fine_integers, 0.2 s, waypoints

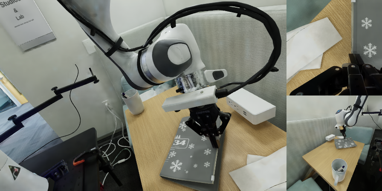R 542 -101 74, -11 -41 -90, -65 72 -25, 4. Camera 375 -363 472, 11 87 -48, 87 -32 -37
54196,-10093,7412,9570,-26752,5199,436

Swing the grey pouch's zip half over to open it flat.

50647,-7896,12260,8806,-27293,8266,0
